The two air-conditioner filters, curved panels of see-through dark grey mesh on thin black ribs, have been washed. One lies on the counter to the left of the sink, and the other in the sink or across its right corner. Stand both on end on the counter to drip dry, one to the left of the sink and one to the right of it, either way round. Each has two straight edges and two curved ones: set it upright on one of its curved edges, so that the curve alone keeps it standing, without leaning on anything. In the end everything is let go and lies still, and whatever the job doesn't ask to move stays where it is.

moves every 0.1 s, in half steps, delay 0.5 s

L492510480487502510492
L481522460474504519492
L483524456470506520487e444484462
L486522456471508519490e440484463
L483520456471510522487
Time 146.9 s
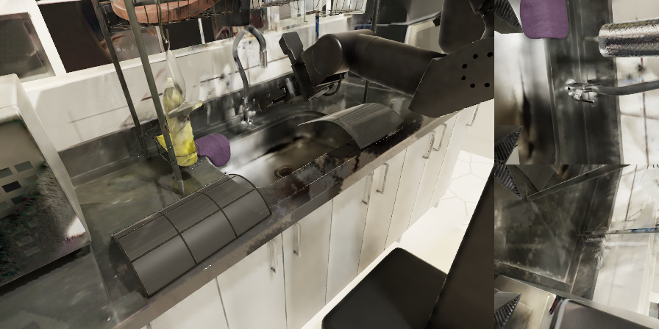C532 R668550540431560541551499586103e708528431 L515584459458559569586502551104e590534347

L483522453470506520490
L487522454470506520487
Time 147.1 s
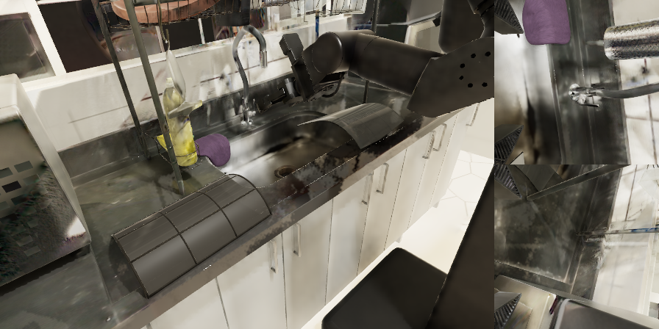C532 R668550540431560541551499586103e708528431 L512587455454562564586513550099e587533345

L484516457470508520490
L486518456470508520487
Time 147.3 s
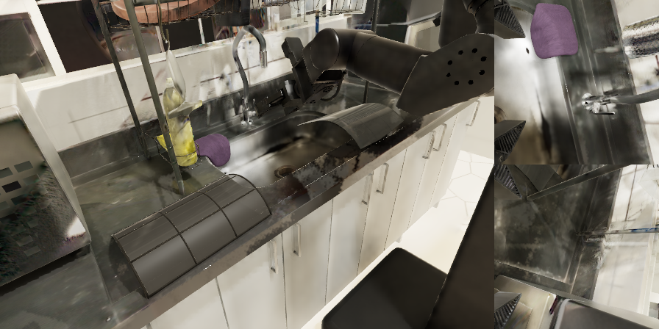C532 R668550540431560541551499586103e708528431 L509589449449565556585528545090e581532341

L484514457471506522491
L487518454470506518487
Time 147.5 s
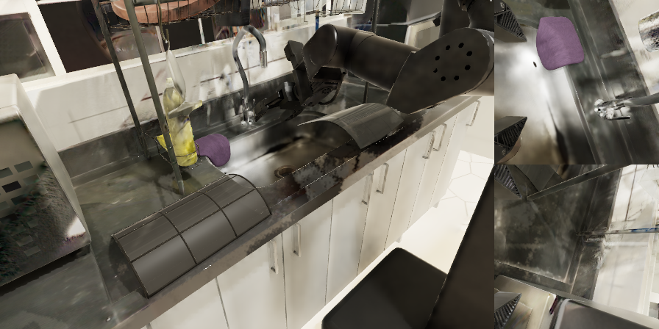C532 R668550540431560541551499586103e708528431 L507592443445568549583539539083e577530339

L484514454470506518491
L483510456470506520487
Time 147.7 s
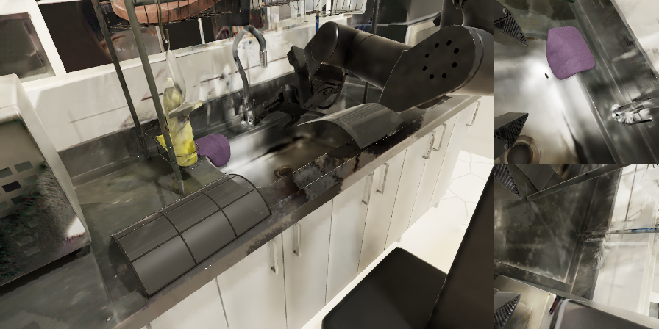C532 R668550540431560541551499586103e708528431 L506594439442569544581547534077e575530338

L487512454470508520491
L488512456468508519487
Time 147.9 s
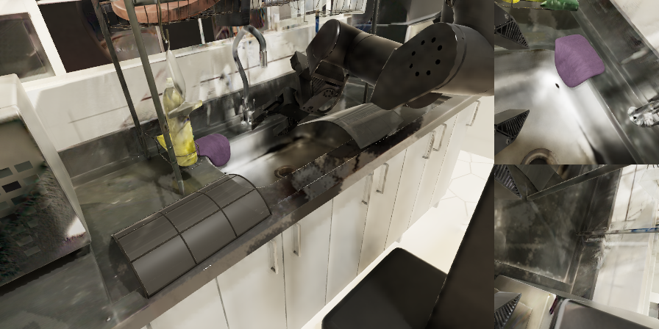C532 R668550540431560541551499586103e708528431 L504595434437568538578557527070e571529337

L486510453468506519490
L486506459470506520491
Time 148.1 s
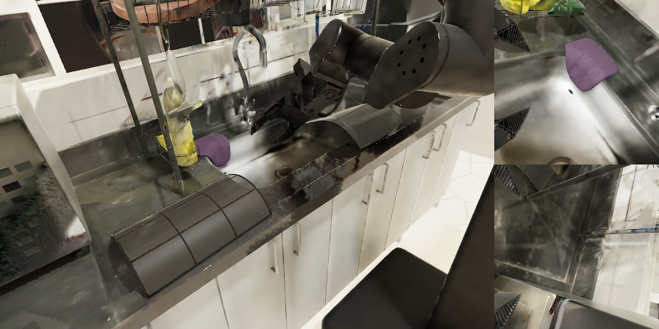C532 R668550540431560541551499586103e708528431 L502596428432567529573567517062e567528337

L487506454468506519495
L488504456470506518500
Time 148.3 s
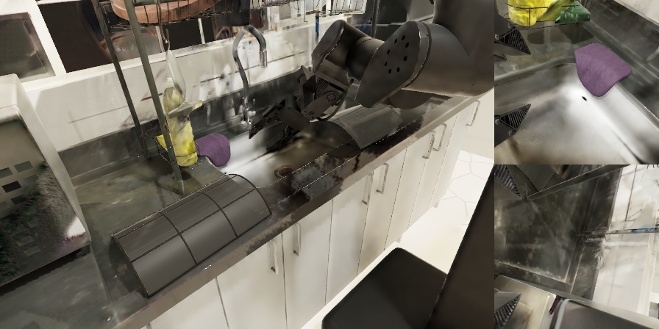C532 R668550540431560541551499586103e708528431 L500598422427565523568573507055e563528337

L487500457468508519500
L492502477483506511500
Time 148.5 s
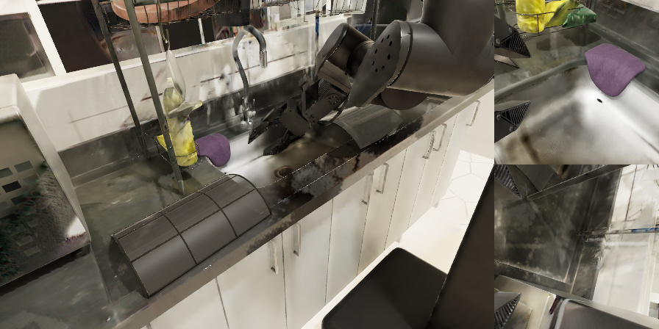C532 R668550540431560541551499586103e708528431 L498598417423562517562578497049e560528338

L496504482486504508500
L492500472480502514500
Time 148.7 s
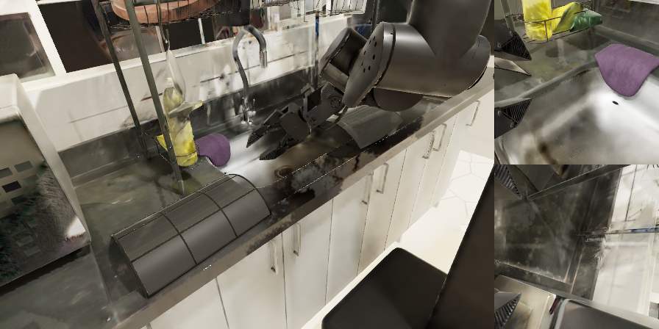C532 R668550540431560541551499586103e708528431 L497599412419558512556581487046e557528339

L504512466479502509500
L508514479489500503500
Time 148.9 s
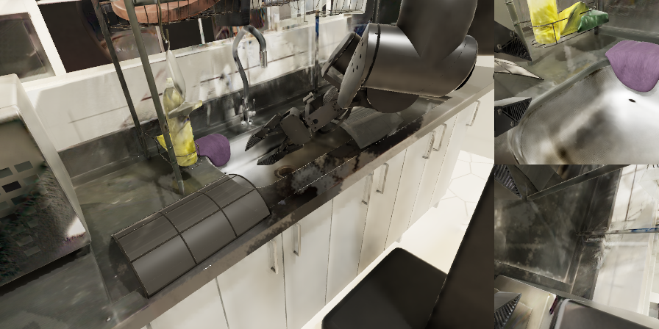C532 R668550540431560541551499586103e708528431 L496599408416554508551583478046e556528340

L503506483491502503500
L500502483489502505500
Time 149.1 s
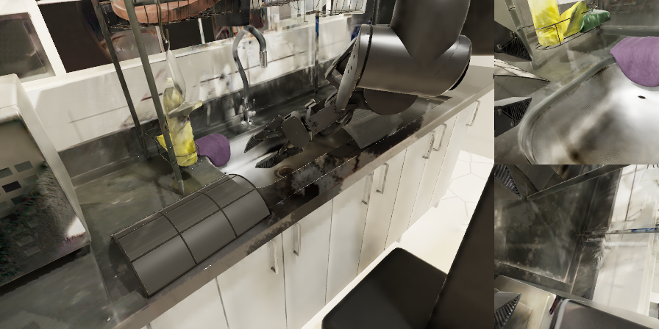C532 R668550540431560541551499586103e708528431 L494597407414551507548584474046e557529340

L501504480489502505500e520504501
L502506482490500504500
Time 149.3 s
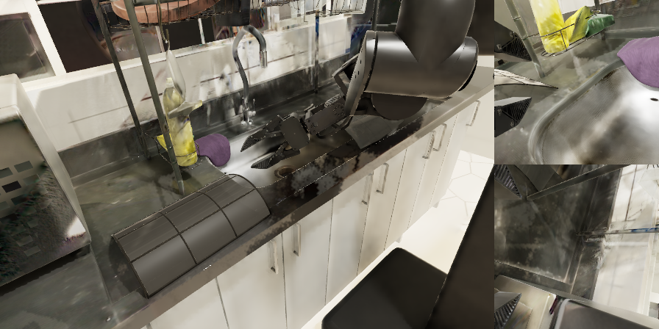C532 R668550540431560541551499586103e708528431 L494598403412548504544584467046e559530341

L501504480490500504500
L499502487490502504500
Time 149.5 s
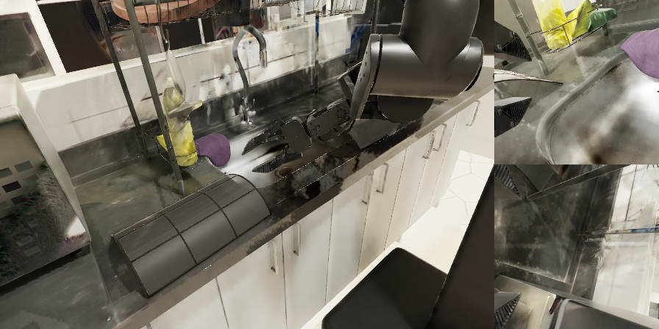C532 R668550540431560541551499586103e708528431 L494598403412547503543584465046e560530341

L500502489493500504500
L502504493e520504498
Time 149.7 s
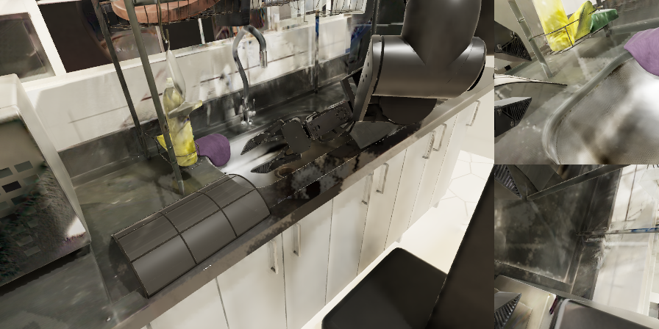C532 R668550540431560541551499586103e708528431 L494598400410544502540583461046e562530341

Le517502498
L503504494
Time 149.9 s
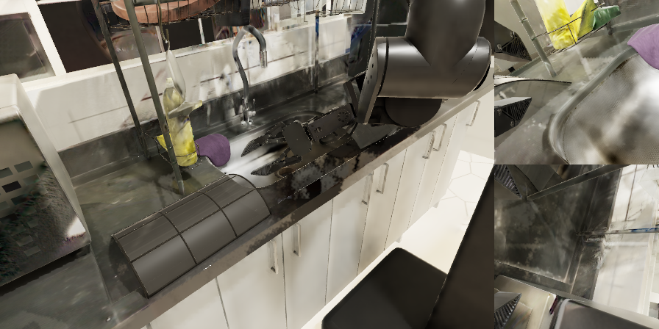C532 R668550540431560541551499586103e708528431 L493598399410543501539582458046e562530341

hold
hold
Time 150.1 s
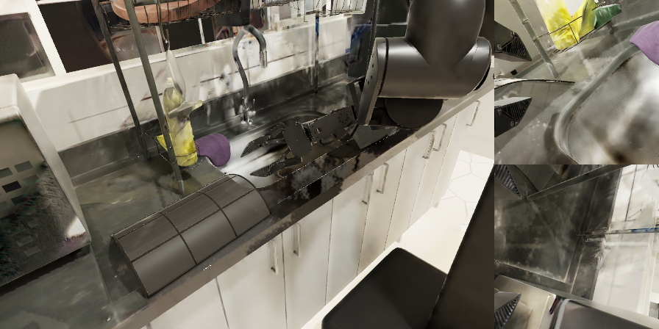C532 R668550540431560541551499586103e708528431 L493598398409542500537582456046e563531341

hold
L473512498499502499493
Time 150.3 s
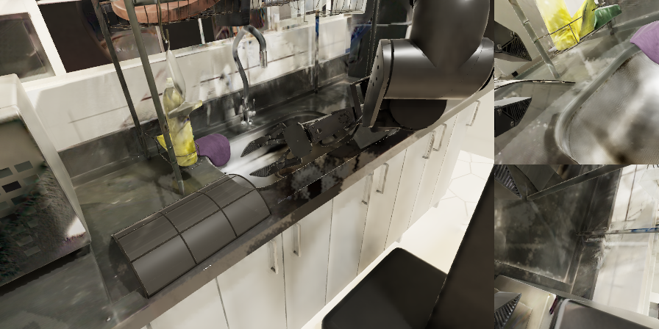C532 R668550540431560541551499586103e708528431 L493598398409541500537582456046e564531341

L443524499501502499493
L441514496501500501495e511502500
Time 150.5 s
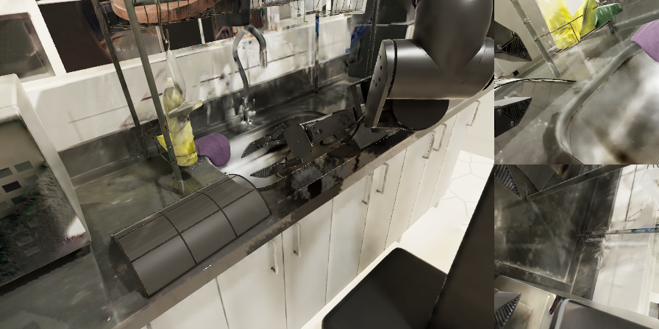C532 R668550540431560541551499586103e708528431 L493600398409542500538581456045e565531341

L445516494499500501489e514506506
L444530490499498499490
L442522494500498500487
L448514503501500501491
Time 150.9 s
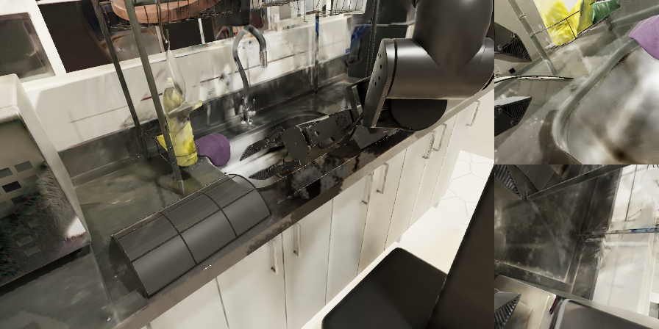C532 R668550540431560541551499586103e708528431 L488602398410543501538581456041e565531341

L470506501500500503470
L487498498500498503474
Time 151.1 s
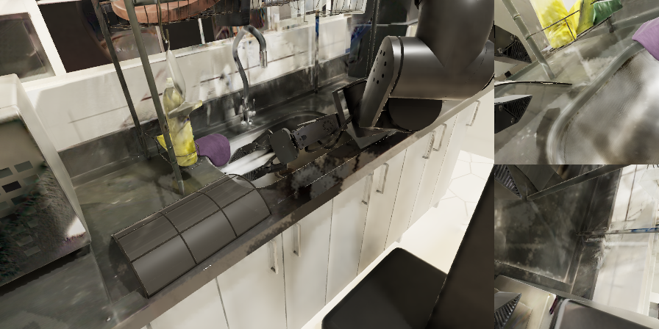C532 R668550540431560541551499586103e708528431 L482605398410543501538581455035e565532342

L497498503501500501484
hold
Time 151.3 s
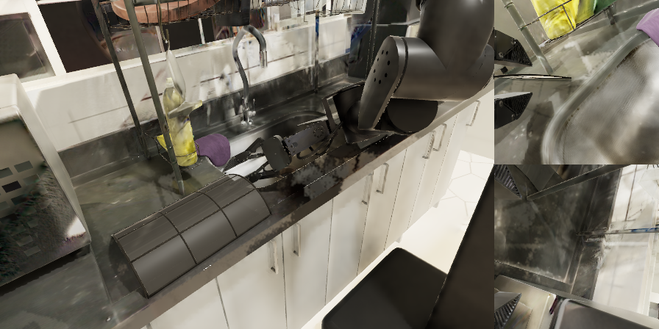C532 R668550540431560541551499586103e708528431 L477607397410543501538581455030e564532343

hold
hold
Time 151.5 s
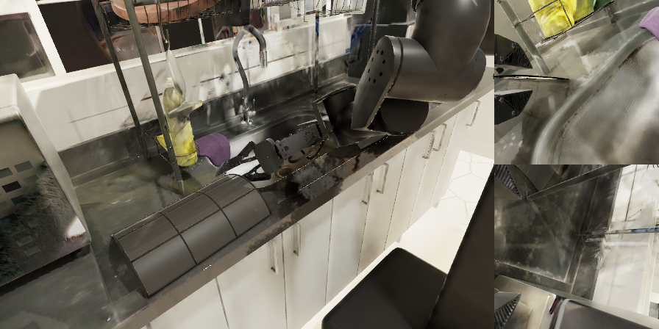C532 R668550540431560541551499586103e708528431 L474608397410543501538581455017e563533344

L509486489
L516470479
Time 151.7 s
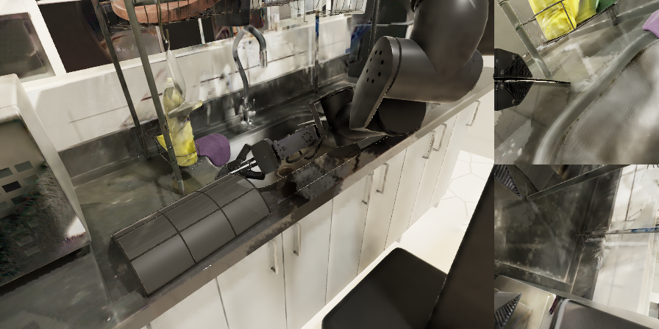C532 R668550540431560541551499586103e708528431 L473607398409542501537582456004e563533344

L516452479
L512442483e507474463
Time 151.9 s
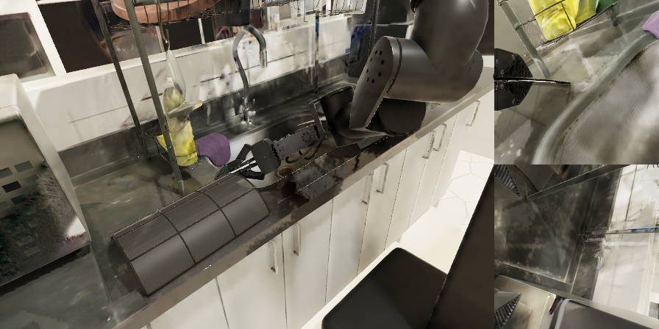C532 R668550540431560541551499586103e708528431 L474607397409542501537582456004e563532343

L504462493e509484478
L500488494
L499494501
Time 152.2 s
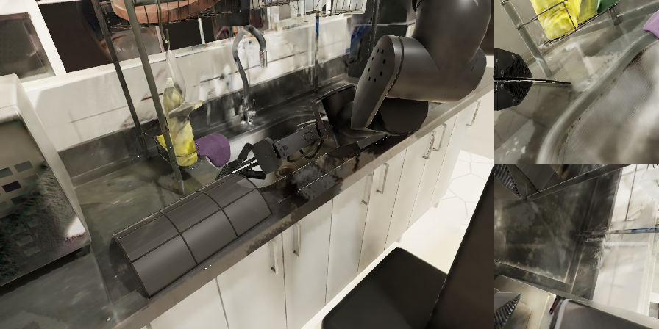C532 R668550540431560541551499586103e708528431 L475605395410543501538581456004e563531341

L497494503
L497494503
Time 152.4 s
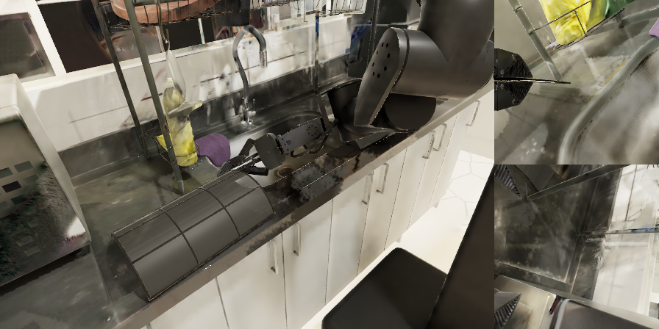C532 R668550540431560541551499586103e708528431 L477599394409542501537581456004e564529338

L497494503
L497496503
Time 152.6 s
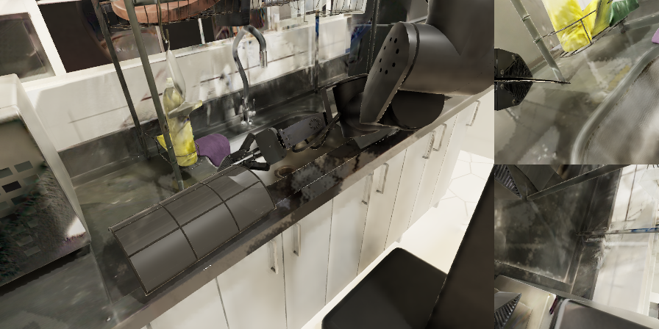C532 R668550540431560541551499586103e708528431 L477598393410543501538581455004e564528337

L499496501
hold
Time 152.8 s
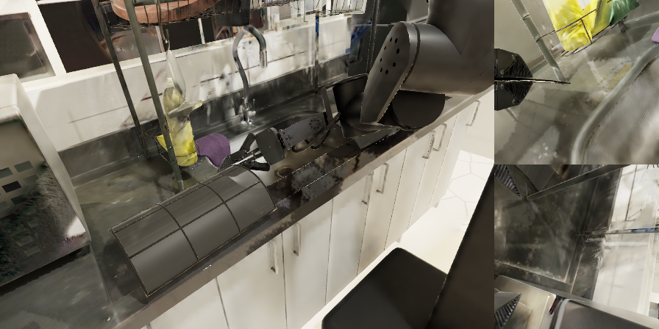C532 R668550540431560541551499586103e708528431 L477598393409542501537581456004e564528336

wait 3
L499470490509494489497
L501440480520490478497
L494418473523488478497
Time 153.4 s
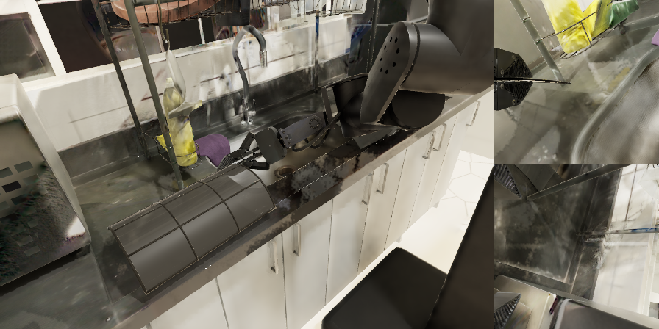C532 R668550540431560541551499586103e708528431 L477597393410544501540581457004e564526335

L495422466522488477497
L492420466523488478497e521444450
L490418463520486478497e531450457
L487424457519484476497
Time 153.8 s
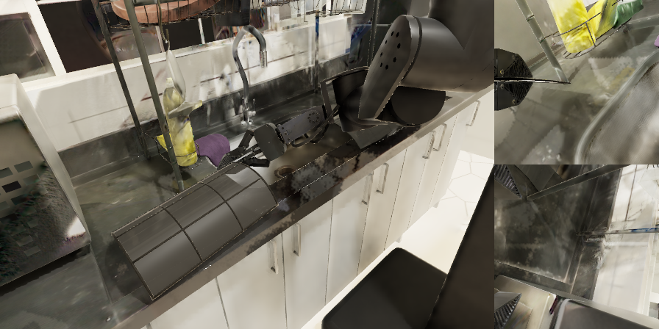C532 R668550540431560541551499586103e708528431 L477592392413549501546581464004e563523332

L483424461522486477497
L478424457523486478497
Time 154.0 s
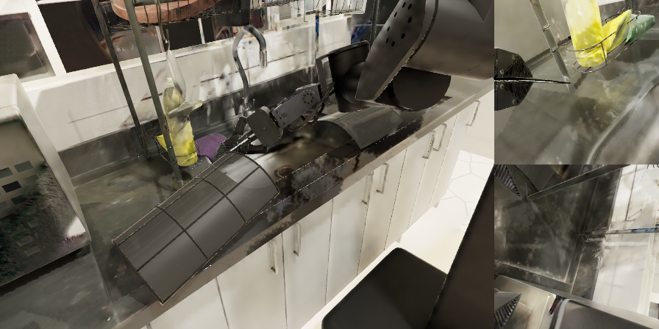C532 R668550540431560541551499586103e708528431 L476584389418557501555579473004e562517326

L476422454522486479497
L473422454523486481497
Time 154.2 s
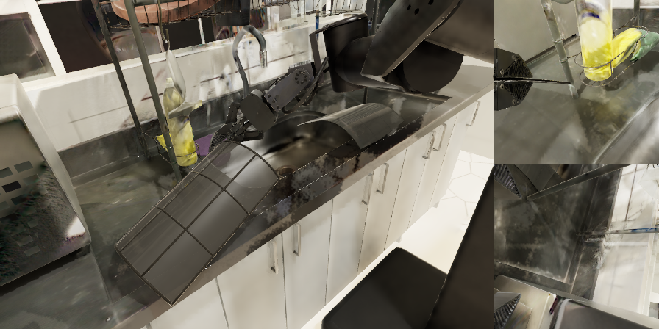C532 R668550540431560541551499586103e708528431 L475575385425566503565574485004e565510321

L469422458525488482497
L461426459527488482497
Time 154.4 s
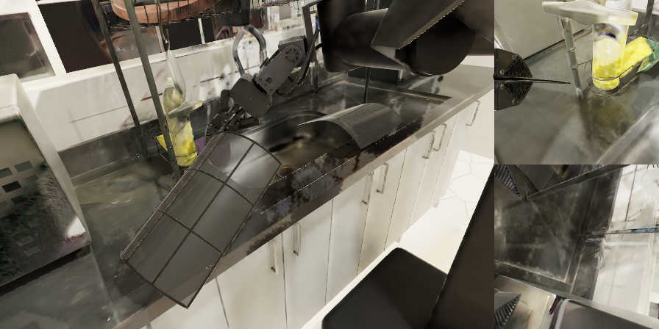C532 R668550540431560541551499586103e708528431 L474569383431572505571569491004e567508319

L456428462530488485497
L448432472531488487497
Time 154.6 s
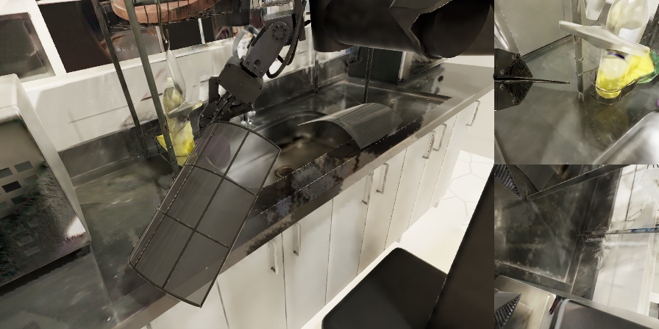C532 R668550540431560541551499586103e708528431 L472561378439579509579561502004e571505317

L445440480531488487497
L435448495531490489497
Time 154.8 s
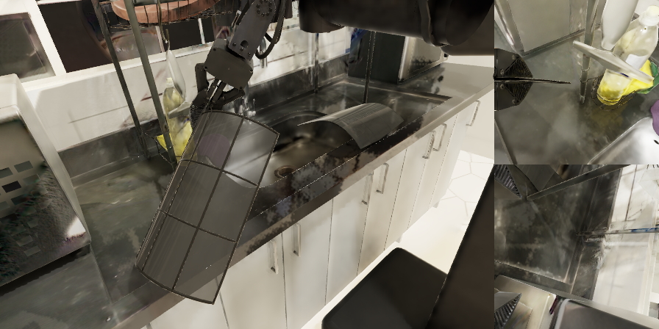C532 R668550540431560541551499586103e708528431 L471555375444582513583555508004e572506317

L429456504531492489497
L452472504521496493497
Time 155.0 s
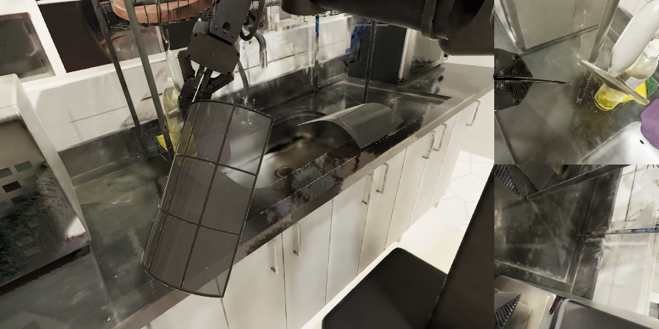C532 R668550540431560541551499586103e708528431 L467549372450584520586548517004e570507318

L450482509520496495497
L440488518524496488497
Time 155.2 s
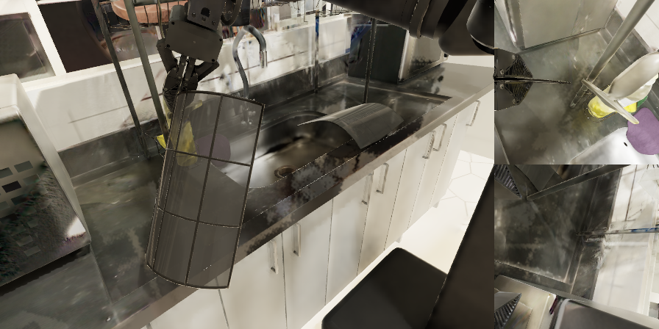C532 R668550540431560541551499586103e708528431 L461542370455584530588538527004e565509320

L447488517521496491497
L446494521520498492497
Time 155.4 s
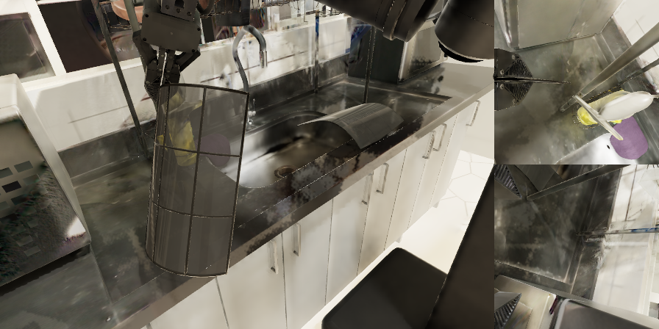C532 R668550540431560541551499586103e708528431 L456539370457583536589532532004e560510322

L439506525524498488497
L441506523521498491497
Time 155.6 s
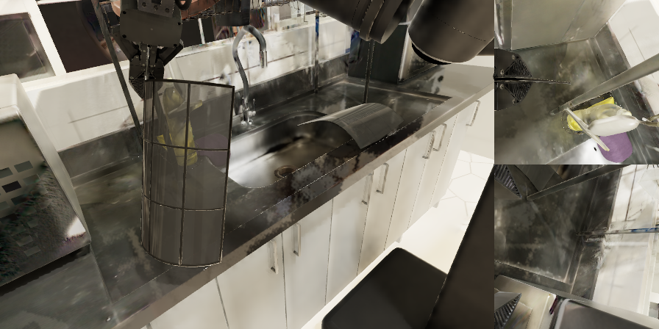C532 R668550540431560541551499586103e708528431 L452537371458581541589529535004e554510323

L444514525520500492497
L446524527521500491497
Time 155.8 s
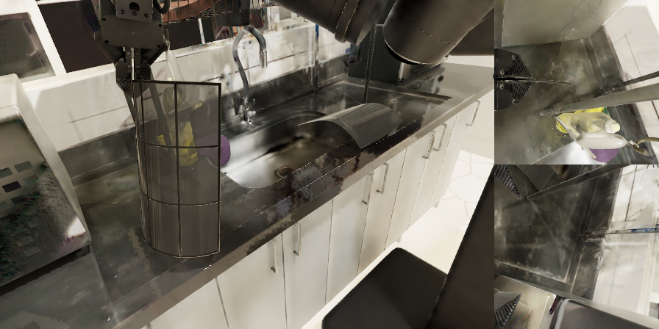C532 R668550540431560541551499586103e708528431 L446536372460579546589522539004e549510326

L451524524520498492497
L470512515513498496497
